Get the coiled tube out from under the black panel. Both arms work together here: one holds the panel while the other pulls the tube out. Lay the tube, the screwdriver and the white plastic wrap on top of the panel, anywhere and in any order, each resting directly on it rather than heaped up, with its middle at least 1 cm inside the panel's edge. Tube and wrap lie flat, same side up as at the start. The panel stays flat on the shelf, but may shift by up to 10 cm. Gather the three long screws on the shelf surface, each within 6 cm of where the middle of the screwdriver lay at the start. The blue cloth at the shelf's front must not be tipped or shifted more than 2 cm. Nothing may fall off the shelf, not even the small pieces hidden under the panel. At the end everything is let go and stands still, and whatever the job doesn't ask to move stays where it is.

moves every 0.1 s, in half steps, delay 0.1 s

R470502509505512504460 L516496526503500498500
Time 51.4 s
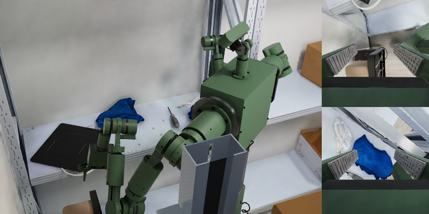C534 R577788702497600498580501440086e579758656 L434787539476596518595519523086e464763482

R441504520509526506460 L532490551505500496500
R411506527511538509460 L548484581508502494500
R388506536515548511460 L559480603510502493500
R382506535517550513462 L561478606510500493500
R382508535517550513476e499496478 L561476606511502492500
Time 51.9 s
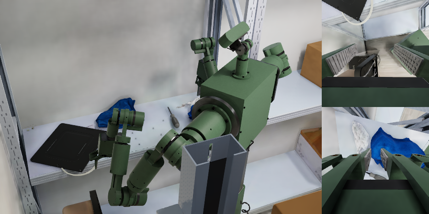C534 R555790710491599512553515417015e574754647 L446784558481595523596513524086e465763498

R392520531514546509494e508508494 L563476605511502492500
R405532532513542508500 L564478607511500492500
R444544515509522506500 L563478605511502492500
R485552503503506500500 L561480602510502493500
R497532500e524528520 L546484578506500495500
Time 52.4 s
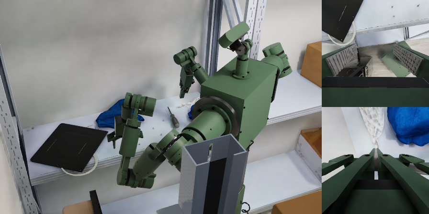C534 R532798717489596527521529407000e575755642 L463778587489594533597503524086e470760519

R500508500e522526531 L533488553505500496500
R505502504 L516494526
L505498506
hold
hold
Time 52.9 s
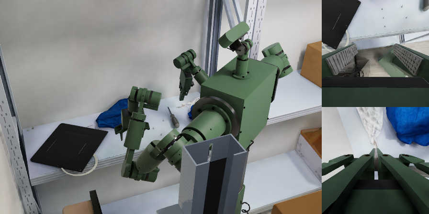C534 R531801717490596527520529406000e578758646 L469776597491593536597500524086e473758526

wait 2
R494506505497498500500e499500516
R482520513488496497500e491494553
R482530520479498491500e488486590
R493532525473502487500e488476607
R505524521472504488500e494472598
R509512513480504492500e498478566
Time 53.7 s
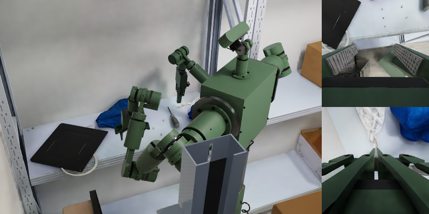C534 R528807720497600509522510403000e577755662 L469776597491593536597500524086e473758526

R506502508493502497500e500492524
hold
hold
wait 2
R500514500500500500540
R500526500500500500540
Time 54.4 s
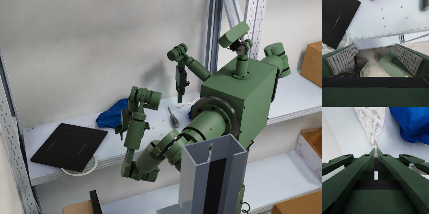C534 R529809722499600503521504402002e576753670 L469776597491593536597500524086e473758526

R502532499500500500540
R502534499500500500525
R502526499499500498511
R502518499499500498505
R500508500
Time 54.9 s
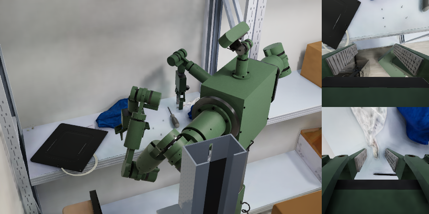C534 R529816721499600503522503402047e578756669 L469776597491593536597500524086e473758526

hold
hold
hold
R500500500500502500460
R500500500500502500460
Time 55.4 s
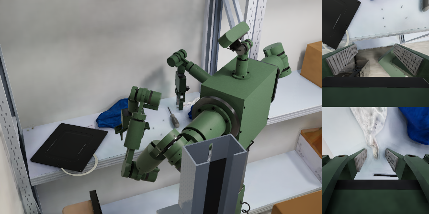C534 R529817721499600503522503402042e578756669 L469776597491593536597500524086e473758526

R500498500503500500463
R501500502502500499482
R500500500500500500488
R500498500500500500488
R502500499500500500488
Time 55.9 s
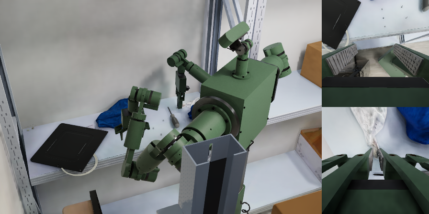C534 R530816721499600504521504402013e578756668 L469776597491593536597500524086e473758526

hold
hold
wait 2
R495476496
R490452493503502500490
R472428478510510503490 L515502521503502500500
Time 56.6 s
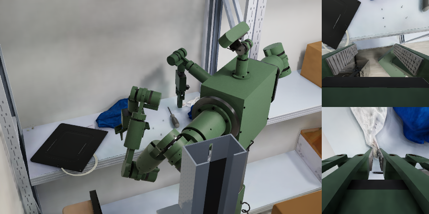C534 R529813720499600504521504402013e577754667 L469776597491593536597500524086e473758526

R458412462512516503490 L530506542507504500500
R460418448510534503490 L543510560510506500500
R468426445504554502490 L551512571511508502500
R478460459500558503490e483474493 L553512573510508503500
R488492477498562504490e496494505 L553512573508506501500
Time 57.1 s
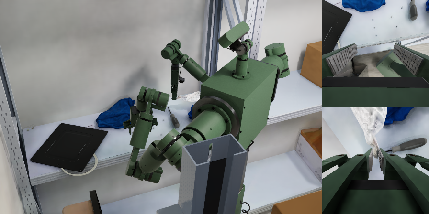C534 R520793709500599511486511402013e569746660 L479778612492589544598499519086e478759530

R497502485498564504490 L553512573510506500500
R493500483498562504490 L553512573510506500500e549512524
R493500483495562504490 L553514573508506501500e556512526
R493500483496562505490e499496506 L555514574510508500500
R493502483498564504490e502500506 L555512574511508502500
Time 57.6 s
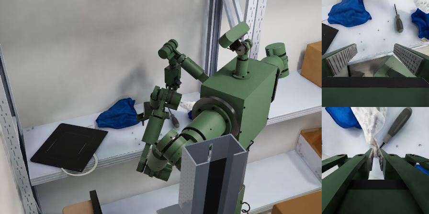C534 R518793704502600507431507428012e567743659 L493781633494584553599499513086e489761536

R497502485497564502490 L553512573510506503500e550506521
R494500482496562505490 L553512573510506500500e557506521
R493500483496562505490 L555512574510508500500
R493502483495562504490e502502503 L554512572510508503500
R493502483496562505490e506506505 L553512573511506502500
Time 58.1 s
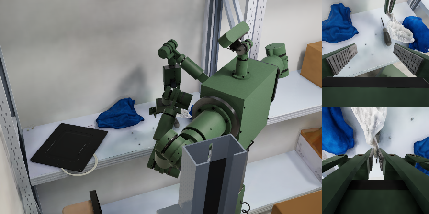C534 R517793699501600502401502483012e566742657 L508784655497578562600500506086e499761541

R497502490500546503490 L541510557507504500500e540498515
R497500490498530501490 L531508539506504501500e539498514
R498500494498516501490 L517504520
Re504504509
Re504504512
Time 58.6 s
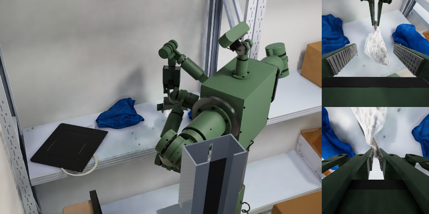C534 R516793697500600500401500515012e567743657 L516786666498574567600500502086e506760544

hold
hold
hold
hold
L498514514
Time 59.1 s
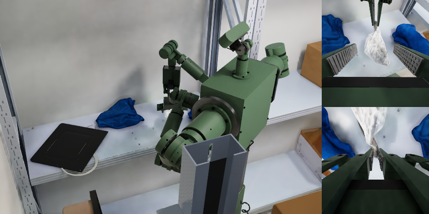C534 R516793697500600500401500515012e567743658 L516786666498574567600500502086e506760545

L497528527
L495534531497502500500
L496536532
L498526524e516496506
L499518516e518500504
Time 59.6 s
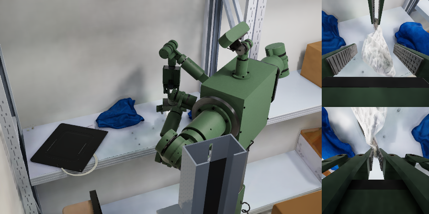C534 R516793697500600500401500515012e567743658 L515794673499575566600500501086e506758547

L501510509
hold
hold
hold
L500500500501500502494
L500500500501500502494
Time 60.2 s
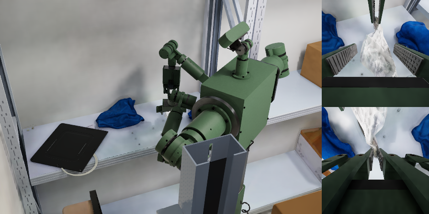C534 R516793697500600500401500515012e567743658 L515795675499575567600500501086e508757547

L500500497499500498487
L500500500500500500487
L500498503501500502487
L499500498500500500487
L499500498500500500487
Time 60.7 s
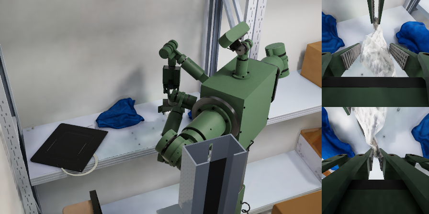C534 R516793697500600500401500516012e567743658 L515795675499575567600500501070e509758547

L500500500500500500494
L500500500500500500494
L500500500500500500494
L500500500500500500504
hold
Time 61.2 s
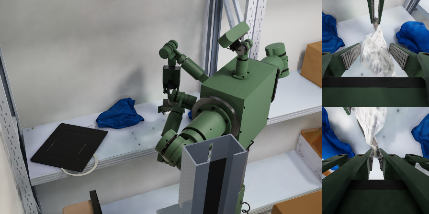C534 R516793697500600500401500515012e567743658 L515795675499575567600500501070e508758547

hold
R500500500500500500539
R500500500500500500539
R500500500500500500534
R498500501500500500515
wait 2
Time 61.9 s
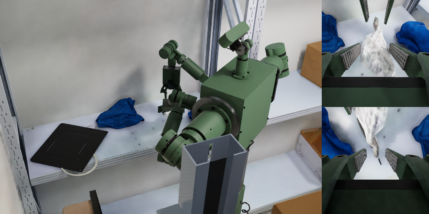C534 R516793697500600500401500515048e567743658 L515795675499575567600500501070e508758547

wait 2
L496496474
L493490449
L479492436500496500500
Re508508519 L465492431500494500500
Re509510523 L430498444500484500500e503532463
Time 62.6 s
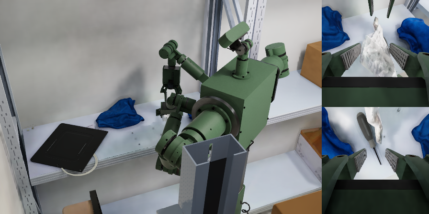C534 R515793697500600500401500515048e568743658 L512793663498575567600500503070e507764541

R504502502 L398500460500476500500e506522474
L391502465500474500500
L389500466500472500500
Re509506523 L389500466500472500500
Re510506525 L388500467500472500500
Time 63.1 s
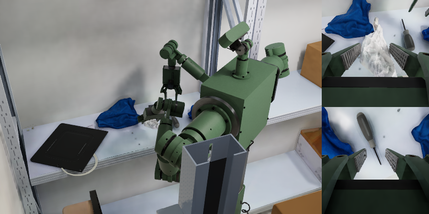C534 R516793697500600500401500515048e569745660 L484793652482575564596500527070e504769534

R504506499502490499500 L388500467500472500500
R505512494500480500500 L388500467500472500500
R506516491500474500500 L388502467500474500500
R507518493500472500500 L387502470500476500500
R506518491499472498500e520520520 L385502474500478500500
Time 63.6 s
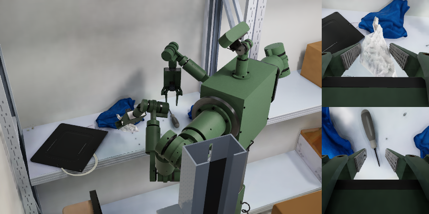C534 R517796696500600501400500499048e571748662 L453793643466575557586500551070e498768532

R507518490499472498500e520518520 L385502477501480502500
R508516494500476500500 L386504478501482502500
R506514491500480500500 L386506481500482500500
R505508494499490498500 L384508482500484500500
R502504496 L383506485500486500500
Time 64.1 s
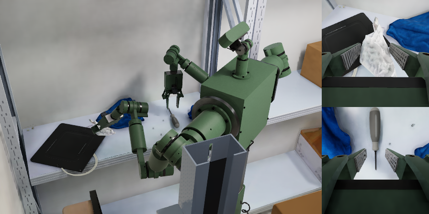C534 R518799694499600500403500478048e574751664 L421795637456574551575500566070e488763532

R502502496 L394514490498488501500
R502502496 L405518494500490500500
R501502494e510506517 L427528501500492500500
R501502494e510506520 L444532508
L453538514
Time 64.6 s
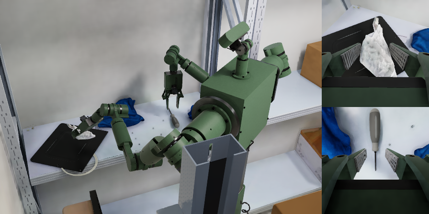C534 R518800694500600500403500477048e575751665 L396801636451574546569500573070e477754534

L456542514
L468534511
L479526508
L488522504
L494518502
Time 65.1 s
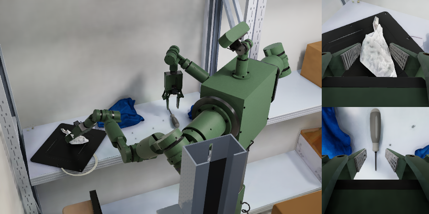C534 R518800694500600500403500477048e575752666 L387811639451574546569500573070e473747537

L498510501
hold
hold
hold
R500518500500498500491 L500500500500500500515
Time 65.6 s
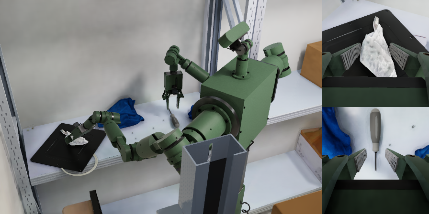C534 R518800694500600500403500477048e575752666 L387813639451574546569500573070e473746538

R500536500500498500492 L500500500500500500515
R502542499500500500493 L500500500500500500513
R503544498 L500500500500500500505
R503540498 L507480493
R502534499 L515462487
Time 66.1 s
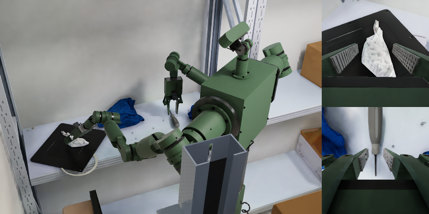C534 R518809694500600500403500477039e578756665 L387812639451574546569500573083e473747537

R502526499 L520456483
R502522499 L520450480
R500512500 L518458484
L515466487
L508480494
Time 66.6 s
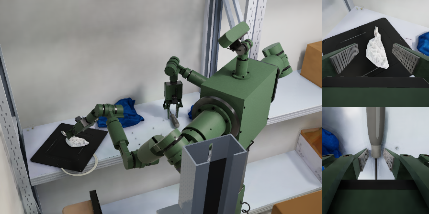C534 R518815693500600500403500477039e580758664 L392800635451574546568500573083e475752534

hold
hold
hold
R500500500500500500461 L500500500500500500475
R500500500500500500461 L500500500500500500475
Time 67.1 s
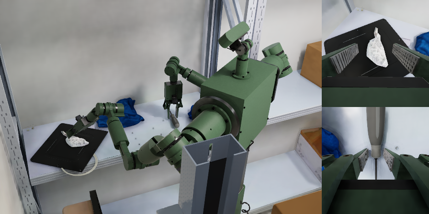C534 R518815693500600500403500477033e580758664 L392798634451574546569500573080e475753533

R500500500500500500473 L500500500500500500481
R500500500500500500476
R500500500500500500476 L500500500500500500505
R500500500500500500476
hold
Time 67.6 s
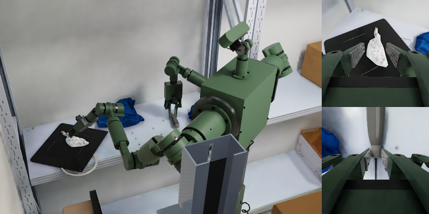C534 R518815693500600500403500477025e580757664 L393798634451574546569500573056e475754533

hold
R500480500 L526496501500504500500
R500460500 L552494504500510500500
R493450497501504502490 L583492509500516500500
R491444494500510500490 L606488510500518500500
R482450488500522500490 L611488511500518500500
R473458483501530502490 L614490512499520498500
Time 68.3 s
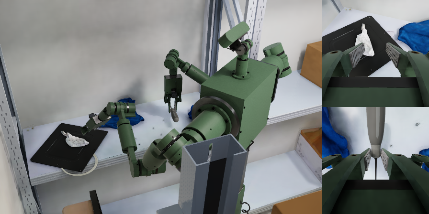C534 R517803693500600500401500483025e576753665 L413795636457574551577500564056e482761530

R477470482500526500490 L614488512499520498500
R482480486500520500490 L613486510500520500500
R490490493500510500490 L613486510500520500500
R496498498e503498515 L611486511502520499500
Re506502518 L613484513502520499500
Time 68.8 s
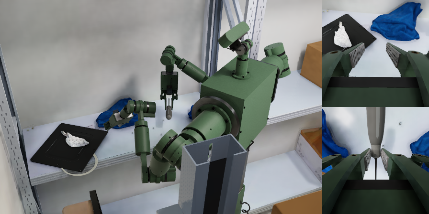C534 R513797689500600500400500501025e572748663 L444791639468575558588500548056e492767529

L613486510500518500500
L613486510500520500500
L613486510500520500500
L611486514500520500500
L613486517502520499500
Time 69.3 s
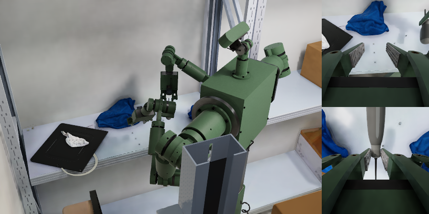C534 R513797689500600500400500501025e572748665 L475787642480575564595500530056e501770530

L601490528500520500500
Re505502514 L588496537500518500500
Re506502515 L575500547500518500500e527486527
L566506554500518500500e522482531
L560506560500518500500
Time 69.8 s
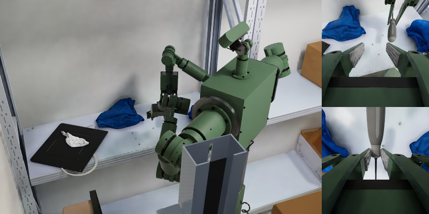C534 R513797690500600501400500501025e573748666 L500786652492574566599500512056e507768536

L554508562500518500500
L542504551500512500500
L532504538500510500500
L517502520500506500500
hold
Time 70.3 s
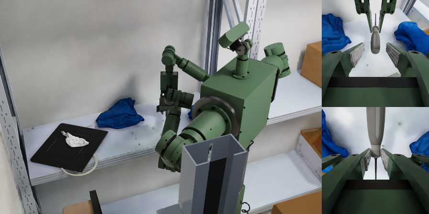C534 R513797689500600500400500501025e573748667 L513787665501574567600500499056e509762543

hold
hold
L499514516
L498528531
L497534534
L498534536
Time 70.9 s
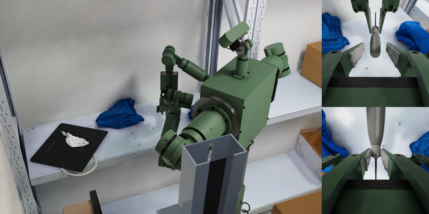C534 R513797689500600500400500501025e573748667 L512792670501574567600500499056e509761544

L500526527
L500520517
L500510507
hold
Le490498500
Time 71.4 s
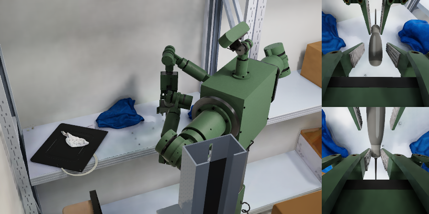C534 R513797689500600500400500501025e573748667 L512797675501574567600500498056e509758547

Le490498500
hold
hold
hold
L500500500500500500494
L500500500500500500494
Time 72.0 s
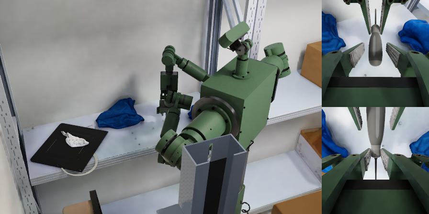C534 R513797689500600500400500501025e573748667 L512797675501574567600500499056e509758547

L500500500500500500494
L500500500500500500487
L500500500500498500487
L500500500500500500487
L501500502500500500487
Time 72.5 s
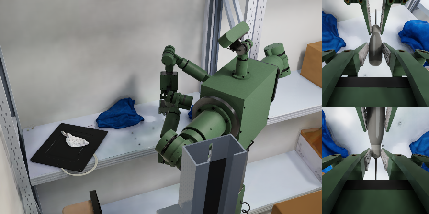C534 R513797689500600500400500501025e573748667 L512797675501574567600500499035e508758547

L498500501500500500487
L500500500500500500487
L500500500500500500494
L500500500500500500494
L500500500500500500494
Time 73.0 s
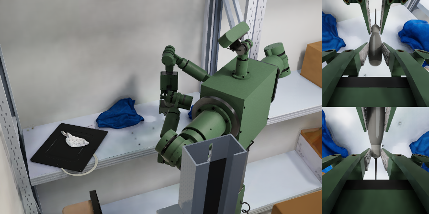C534 R513797690500600500400500501025e573748667 L512797675501574567600500499033e508758547

L500500500500500500504
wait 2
R500500500500500500518
R500500500500500500518
R500500500500500500517
R500500500500500500507
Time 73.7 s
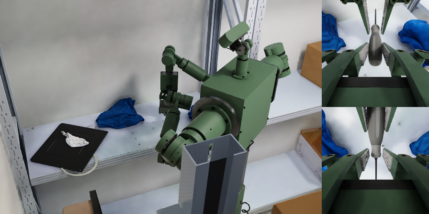C534 R513797689500600500400500501037e573748667 L512797675501574567600500499033e508758547

hold
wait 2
R500474500
R500450500
R498448501 L499500474
R498452501 L500500448
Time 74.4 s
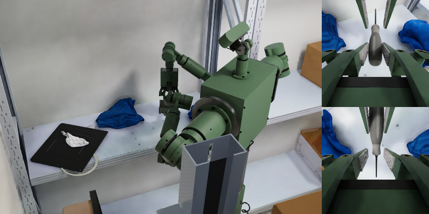C534 R513791689500600500400500501040e571745668 L512797674501574567600500499033e508759546

R498474501 L492502434500496500500
R498494501 L482502427500494500500
L443500445500480500500
L404496463499466498500
L395494470500462500500e513508491
